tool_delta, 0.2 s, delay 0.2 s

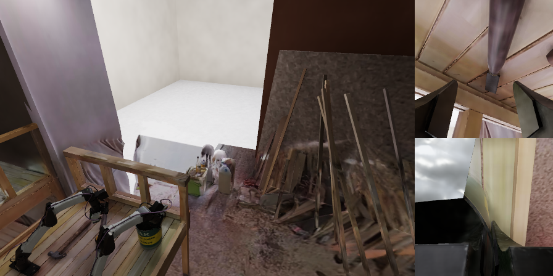R -330 1214 1019, 20 84 51, 94 -1 -35, 6. L -802 1243 1178, 11 99 10, -93 13 -33, 74. Camera 1363, 0 45 89, 100 0 0

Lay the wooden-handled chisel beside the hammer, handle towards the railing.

R511497505502504500494 L513519530486506502501
